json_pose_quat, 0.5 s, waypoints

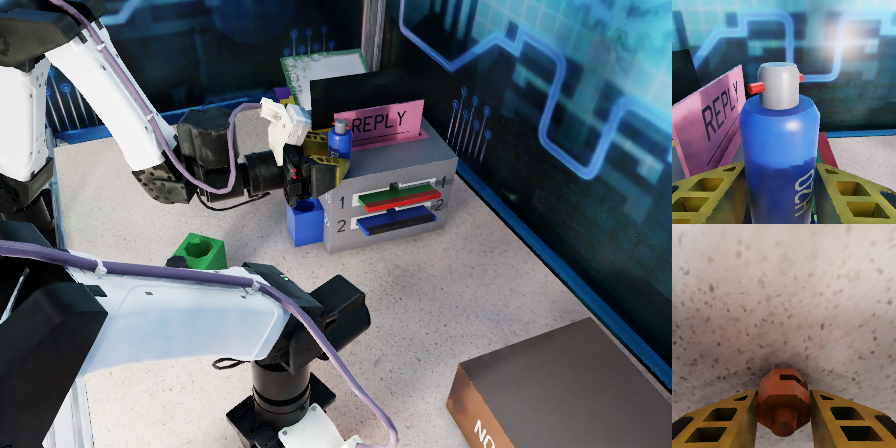R 250 -211 24, -2 0 -100, -94 -35 2, 26. L 450 93 176, 100 -9 3, -9 -100 0, 34. Camera 160 -514 658, 32 67 -67, 91 -41 3
{"right": {"position": [0.250, -0.211, 0.024], "rotation": [0.006, 0.822, -0.570, -0.006], "gripper": 0.026}, "left": {"position": [0.450, 0.093, 0.176], "rotation": [0.030, 0.697, -0.032, 0.716], "gripper": 0.034}}

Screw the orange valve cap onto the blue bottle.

{"right": {"position": [0.247, -0.229, 0.130], "rotation": [0.095, 0.920, -0.378, -0.028], "gripper": 0.000}, "left": {"position": [0.409, 0.043, 0.196], "rotation": [0.006, 0.688, -0.129, 0.714], "gripper": 0.000}}
